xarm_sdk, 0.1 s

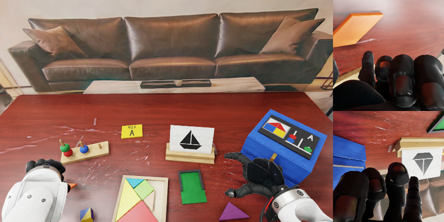R 427 -207 85, 10 66 -74, -96 26 10, 96, tips -93 -91 153, -74 -218 169, -30 -151 102, -14 -149 95, -3 -130 70. L 430 349 34, 0 0 -100, 71 70 0, 52, tips -41 124 204, -20 179 196, -1 133 118, 2 131 100, 14 126 83. Camera 165 -9 616, 73 1 -68, 1 -100 0
right.set_servo_cartesian([427.1, -207.0, 84.6, 172.4, 41.4, -110.0])
right.set_gripper_position(850)
right.move_thumb(-92.6, -91.2, 153.3)
right.move_index(-73.8, -217.9, 168.7)
right.move_middle(-30.3, -150.8, 101.7)
right.move_ring(-13.8, -149.2, 95.1)
right.move_little(-2.6, -130.1, 69.5)
left.set_servo_cartesian([430.3, 349.2, 34.3, 179.8, 0.0, 134.4])
left.set_gripper_position(473)
left.move_thumb(-40.8, 123.7, 204.4)
left.move_index(-20.3, 179.3, 195.9)
left.move_middle(-0.9, 133.3, 117.9)
left.move_ring(2.2, 131.3, 99.6)
left.move_little(14.3, 125.9, 83.5)

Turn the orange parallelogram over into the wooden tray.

left.set_servo_cartesian([430.3, 350.3, 31.6, 179.8, 0.0, 134.5])
left.set_gripper_position(493)
left.move_thumb(-40.5, 123.7, 204.4)
left.move_index(-20.2, 179.1, 195.9)
